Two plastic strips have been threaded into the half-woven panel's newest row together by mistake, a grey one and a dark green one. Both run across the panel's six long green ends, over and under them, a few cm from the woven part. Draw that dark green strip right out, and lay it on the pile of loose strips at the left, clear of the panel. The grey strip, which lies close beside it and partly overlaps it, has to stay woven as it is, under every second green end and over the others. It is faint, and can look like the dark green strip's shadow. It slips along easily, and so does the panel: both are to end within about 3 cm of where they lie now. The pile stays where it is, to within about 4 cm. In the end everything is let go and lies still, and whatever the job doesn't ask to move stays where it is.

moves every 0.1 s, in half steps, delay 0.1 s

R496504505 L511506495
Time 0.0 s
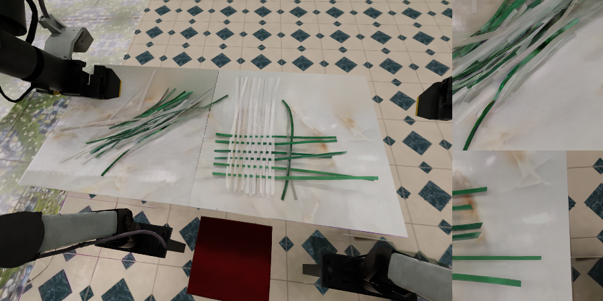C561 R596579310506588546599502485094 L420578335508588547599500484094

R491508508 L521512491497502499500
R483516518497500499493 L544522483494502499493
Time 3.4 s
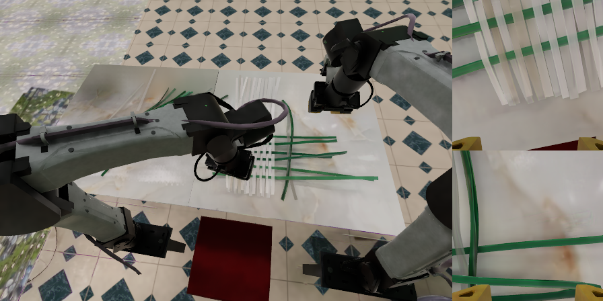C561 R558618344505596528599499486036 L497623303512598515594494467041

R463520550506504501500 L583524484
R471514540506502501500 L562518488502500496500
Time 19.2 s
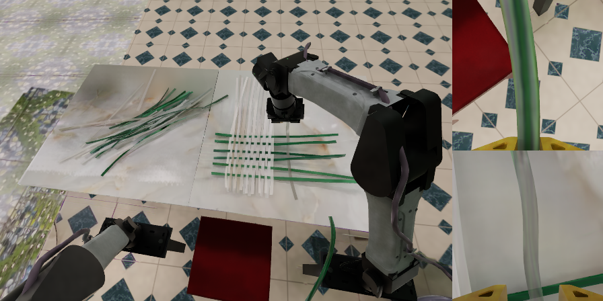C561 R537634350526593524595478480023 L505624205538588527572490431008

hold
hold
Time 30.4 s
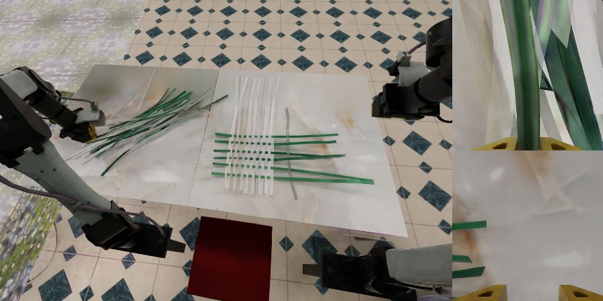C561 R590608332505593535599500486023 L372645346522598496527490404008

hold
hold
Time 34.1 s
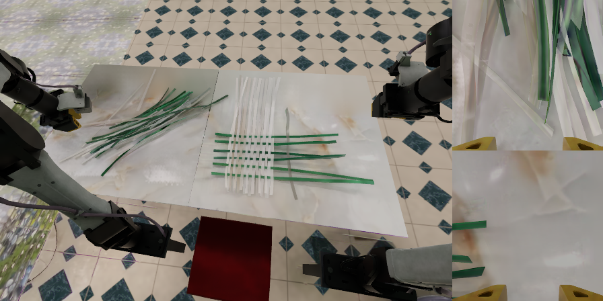C561 R590608332505593535599500486024 L371624348511598515527512404030

done
